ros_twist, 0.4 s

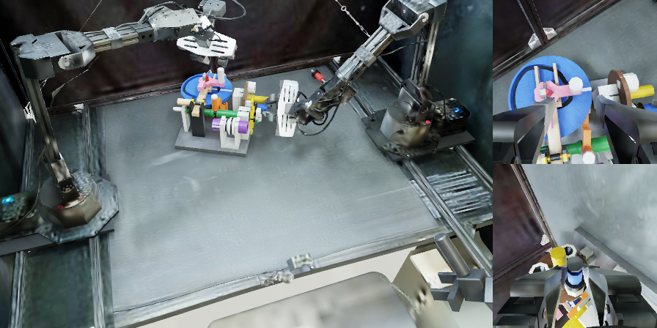R 149 -90 92, 79 25 -56, -61 28 -74, 17. L 238 34 214, 47 -33 -82, -58 -82 0, 40. Camera -712 228 864, 64 -19 -74, -29 -96 0

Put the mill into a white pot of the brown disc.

right_twist: {linear: {x: 0.004, y: 0.008, z: -0.001}, angular: {x: 0.00, y: 0.00, z: 0.00}}
right_gripper: {position: 0.011}
left_twist: {linear: {x: 0.000, y: 0.000, z: 0.000}, angular: {x: 0.00, y: 0.00, z: 0.00}}
left_gripper: {position: 0.040}
